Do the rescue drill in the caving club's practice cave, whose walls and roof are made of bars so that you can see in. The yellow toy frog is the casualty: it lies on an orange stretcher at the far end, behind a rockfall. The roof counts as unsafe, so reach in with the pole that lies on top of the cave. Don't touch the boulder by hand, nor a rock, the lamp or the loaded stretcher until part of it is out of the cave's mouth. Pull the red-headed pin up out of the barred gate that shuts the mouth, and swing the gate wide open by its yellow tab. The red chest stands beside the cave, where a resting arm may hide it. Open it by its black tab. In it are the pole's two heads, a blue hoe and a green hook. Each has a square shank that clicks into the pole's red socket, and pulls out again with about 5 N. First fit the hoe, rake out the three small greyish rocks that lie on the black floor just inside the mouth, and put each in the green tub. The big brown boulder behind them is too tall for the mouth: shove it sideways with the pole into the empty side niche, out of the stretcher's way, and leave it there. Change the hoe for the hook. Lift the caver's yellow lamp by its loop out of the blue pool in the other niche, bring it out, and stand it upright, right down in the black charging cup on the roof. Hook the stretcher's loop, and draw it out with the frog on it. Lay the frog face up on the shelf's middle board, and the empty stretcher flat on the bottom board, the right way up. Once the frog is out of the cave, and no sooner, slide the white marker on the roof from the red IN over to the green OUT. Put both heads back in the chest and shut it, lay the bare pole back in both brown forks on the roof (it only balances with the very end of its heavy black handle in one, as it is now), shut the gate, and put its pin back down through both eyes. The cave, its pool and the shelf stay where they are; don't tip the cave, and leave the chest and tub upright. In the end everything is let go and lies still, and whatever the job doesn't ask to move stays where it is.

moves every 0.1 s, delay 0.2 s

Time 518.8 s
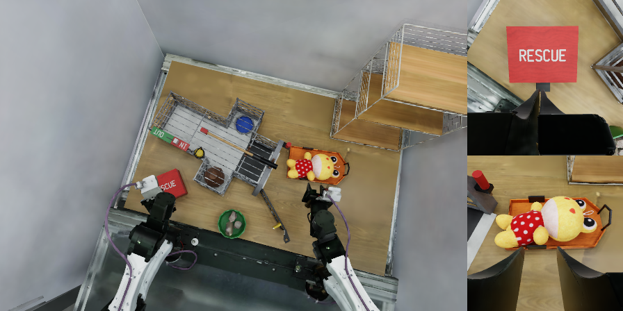C579 R581746271516534593599499483042 L438742259474575561592501539000

R500511500
R500511499498498499500
R500509499
R499506498
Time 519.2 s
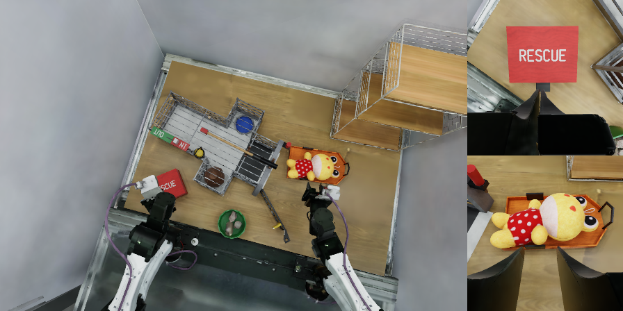C579 R582749272517535592598499483042 L438742259474575561592501539000

R499504498
R499502498
R499502498
R499503498
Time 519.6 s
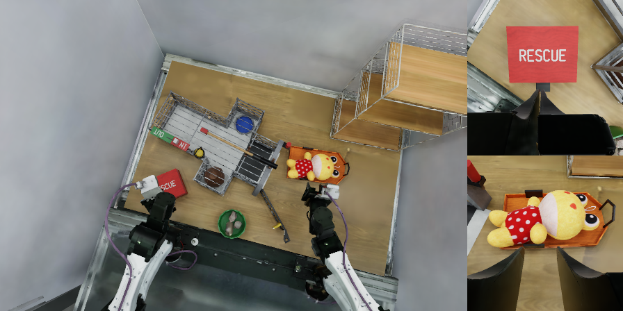C579 R582750272517536592598498483042 L438742259474575561592501539000

R499503498
R499503498
R499503497
R499502497
R499502497
R500501498
R500501498
R500501498
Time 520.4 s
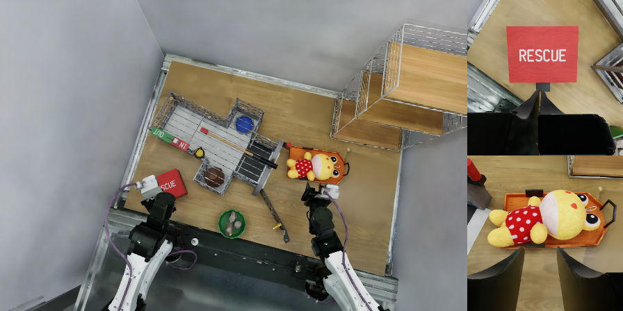C579 R582751272516536592599498483042 L438742259474575561592501539000

R500501498
R499501498
R500501498
hold
R499498499
R499498499
R499498499
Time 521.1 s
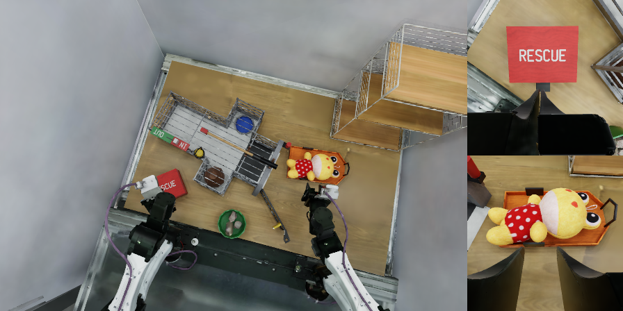C579 R582751272516537592599497484042 L438742259474575561592501539000

R500498499
R500498499
R500498499
R499498499
R499497499
R497496503503499501500 L501487499499502500500
R495494508505497502500 L502474499498504500500
R495498509505496502500 L505463507501508500514
R496503510503496501500 L507462514502511500507
R497509509501497500500 L508466518503514500506
R497508507 L507476515502512500500
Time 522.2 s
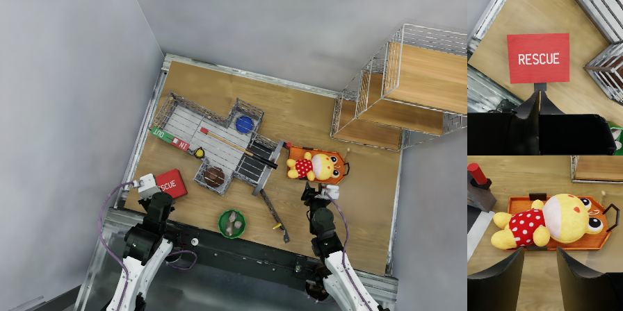C579 R581750273513533593599499486042 L439733260477573564593498536005

R498509508501497500500 L508479525506517501505
R500511509 L509481534510521502505
R500509508500498500500 L507485531509518501500
R499507510 L510484538512521501507
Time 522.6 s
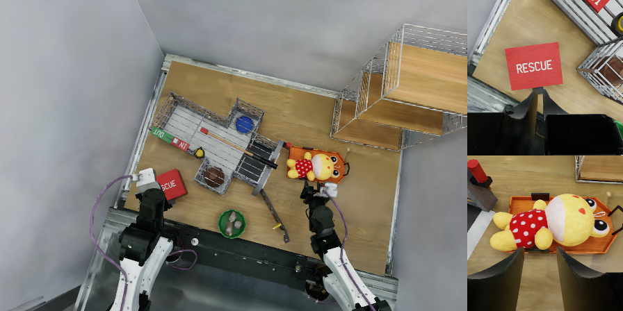C579 R581752275511533594599499488042 L440726264482572567596498527005

R499502513 L513486542513525500507
R500500517 L513488547514527500512
R500499520 L512491549514528501508
R499495517502500500500 L515495548513530502512
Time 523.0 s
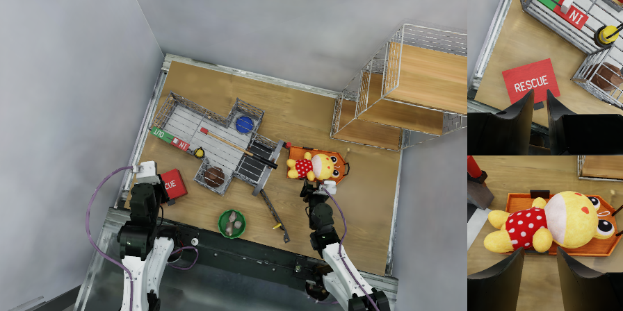C579 R581757277511535593599499489042 L440721273493565576599498511016

R499493514502500500500 L515495547513531502507
R499492510502501500460 L514493548514530501512
R499492509502501500460 L513492549516529501507
R499492509502501501470 L513497550515527501511
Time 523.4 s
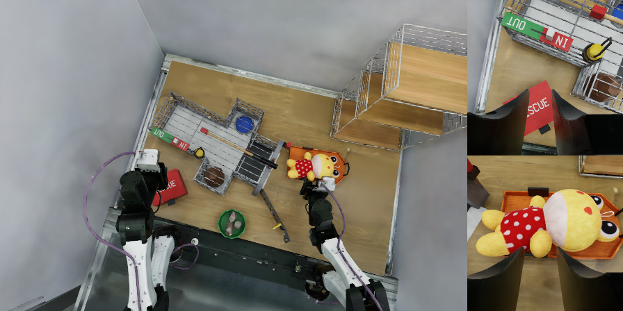C579 R582759279511537592599498489036 L441720286509559580599499490029

R499492508502501501478 L513500551515524501506
R499492508502501501478 L513509545511517500505
R499492508502500501478 L513514539509511499500
R499492508 L515522528504507499500
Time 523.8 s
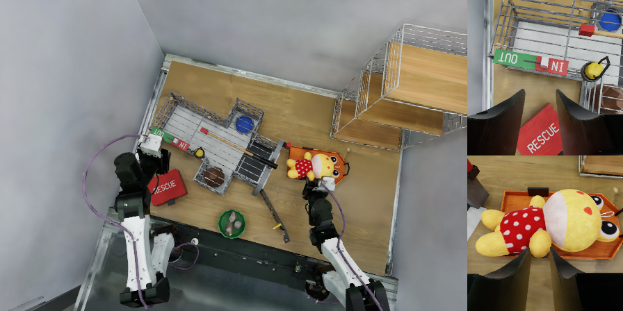C579 R582759279511537592599498489023 L442722299524554581596500471040

R499492508 L518528521500505498500
R499490505499500500490 L514522512499504498500
R499488501497500499490 L507513507
R499478501497500499490 L501504504
